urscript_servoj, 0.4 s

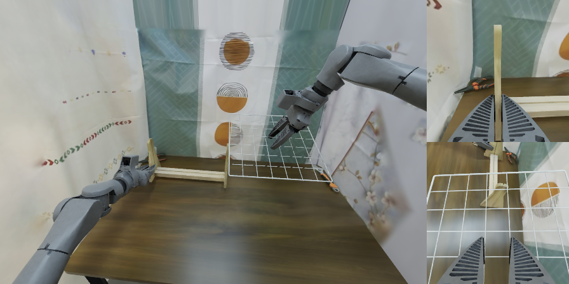R joints 11 -59 -68 -91 12 -32 78, 488 -214 254, 26 36 -90, 97 -7 25, 53. L joints 76 23 -7 -109 -22 36 -7, 529 318 81, 92 -11 -37, -12 -99 0, 13. Base. Camera -121 26 594, 87 0 -50, 1 -100 1
servoj([0.1976, -1.0214, -1.1923, -1.5803, 0.2179, -0.5555, 1.3650]) # right
rq_move(142) # right
servoj([1.3255, 0.4075, -0.1193, -1.8984, -0.3797, 0.6217, -0.1179]) # left
rq_move(226) # left
set_base([0.000, 0.000, 0.0000])

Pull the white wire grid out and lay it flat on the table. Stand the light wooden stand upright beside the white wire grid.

servoj([0.4391, -0.8118, -1.7012, -1.1132, 0.5146, -0.3310, 1.3653]) # right
rq_move(229) # right
servoj([1.3507, 0.4418, -0.1566, -1.8477, -0.3904, 0.5634, -0.1774]) # left
rq_move(255) # left
set_base([0.000, 0.000, 0.0006])
